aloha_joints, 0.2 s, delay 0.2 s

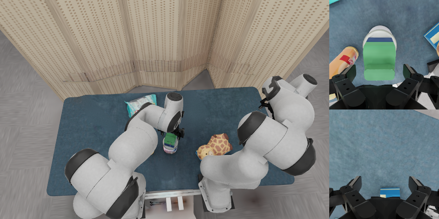R joints -20 -7 -28 -135 4 121 -24, 314 -574 234, 0 17 -99, -95 -32 -5, 85. L joints -10 -20 -34 -150 -18 121 -53, 249 -16 198, -19 7 -98, -39 -92 1, 85. Camera -153 38 1222, 49 -3 -87, -9 -100 -2
[-0.180, -0.345, -0.596, -2.620, -0.312, 2.119, -0.922, 1.00, -0.353, -0.128, -0.495, -2.362, 0.064, 2.117, -0.415, 1.00]

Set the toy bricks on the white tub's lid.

[-0.194, -0.495, -0.553, -2.559, -0.323, 1.936, -0.903, 1.00, -0.353, -0.128, -0.495, -2.362, 0.064, 2.117, -0.415, 1.00]
